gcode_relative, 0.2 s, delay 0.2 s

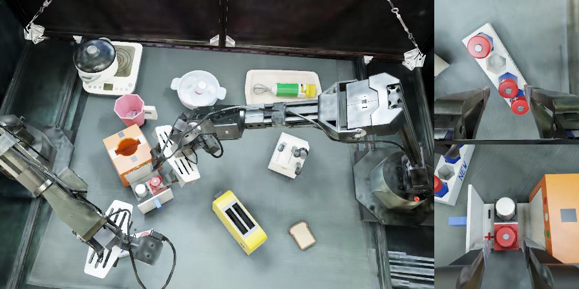R -36 124 71, -28 41 -87, 83 55 0, 36. L -198 197 58, -1 1 -100, -98 21 1, 42. Camera -305 -25 877, 41 1 -91, 7 -100 2

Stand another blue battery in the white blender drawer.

T1 G91 G1 X0.0 Y0.0 Z0.0 A0.0 B0.0 C0.0 S36.3
T2 G91 G1 X-0.1 Y0.7 Z-3.1 A0.0 B0.0 C0.0 S42.0
